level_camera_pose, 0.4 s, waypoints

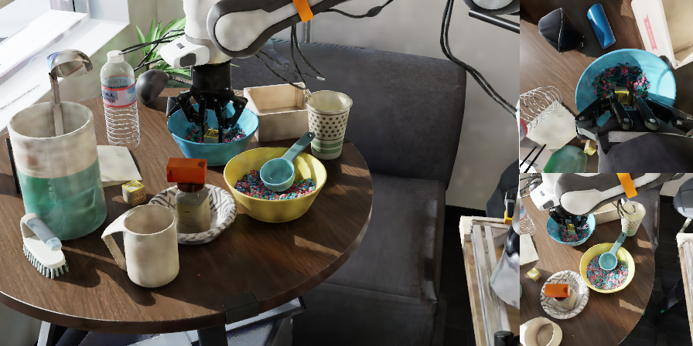R -87 694 1243, 0 100 0, 97 0 -25, 29. Camera 730, 0 53 85, 100 0 0
R478674561500600500597500475029

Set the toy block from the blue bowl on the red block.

R478662561500600500597500475000
